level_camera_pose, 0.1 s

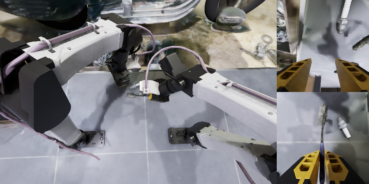R 69 504 134, -48 88 -4, -2 3 100, 10. L -88 471 208, -21 97 -14, 48 -3 -88, 55. Camera 734, 2 96 28, 100 -2 0
R517626283452588496498503600010 L478618302479597486548497412055

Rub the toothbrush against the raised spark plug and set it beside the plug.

R512627287453588499501501600000 L470612300480597489546499411055
